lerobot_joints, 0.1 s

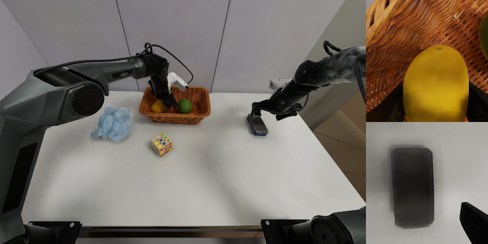R joints -11 105 -62 2 37 -9, 377 -350 86, 25 -1 -97, -1 -100 1, 99. L joints -32 137 -115 7 55 14, 490 57 55, 31 -2 -95, -70 -68 -21, 56. Camera 0 -10 483, 66 -3 -75, -1 -100 2
{"right_j1.pos": -10.5, "right_j2.pos": 104.5, "right_j3.pos": -62.0, "right_j4.pos": 1.6, "right_j5.pos": 36.8, "right_j6.pos": -8.9, "right_grip.pos": 99, "left_j1.pos": -31.5, "left_j2.pos": 136.5, "left_j3.pos": -115.3, "left_j4.pos": 6.8, "left_j5.pos": 55.3, "left_j6.pos": 14.3, "left_grip.pos": 56}

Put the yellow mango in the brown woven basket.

{"right_j1.pos": -10.5, "right_j2.pos": 104.5, "right_j3.pos": -62.0, "right_j4.pos": 1.6, "right_j5.pos": 36.8, "right_j6.pos": -8.9, "right_grip.pos": 100, "left_j1.pos": -31.6, "left_j2.pos": 136.2, "left_j3.pos": -115.0, "left_j4.pos": 6.8, "left_j5.pos": 55.2, "left_j6.pos": 14.3, "left_grip.pos": 15}
